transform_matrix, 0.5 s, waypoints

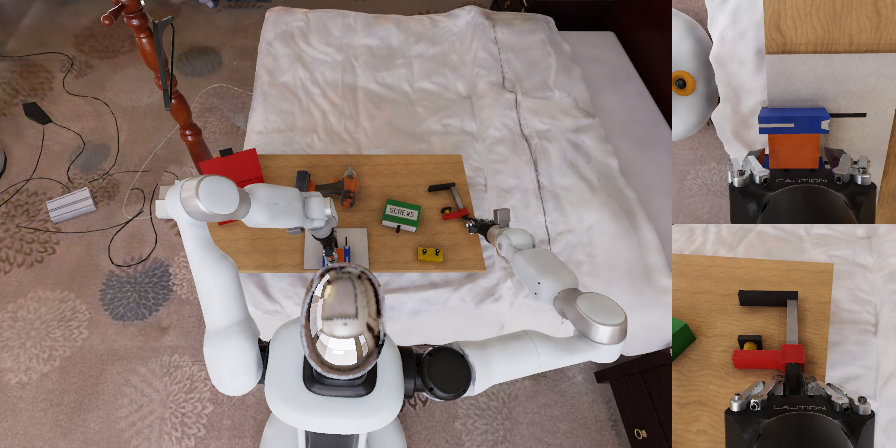R 606 -434 150, 69 21 -69, 25 -97 -5, 20. L 422 25 170, 1 -24 -97, 100 7 0, 75. Camera -168 6 1376, 51 2 -86, 5 -100 1
right matrix: 0.679 0.246 0.692 0.606 0.136 -0.968 0.211 -0.434 0.721 -0.049 -0.691 0.150; gripper: 0.020
left matrix: -0.071 0.997 0.013 0.422 0.969 0.071 -0.238 0.025 -0.238 -0.005 -0.971 0.170; gripper: 0.075

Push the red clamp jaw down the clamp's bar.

right matrix: 0.552 0.371 0.747 0.589 0.275 -0.926 0.257 -0.410 0.787 0.064 -0.613 0.237; gripper: 0.000
left matrix: 0.004 1.000 -0.026 0.417 0.933 -0.013 -0.360 0.038 -0.361 -0.022 -0.932 0.241; gripper: 0.046
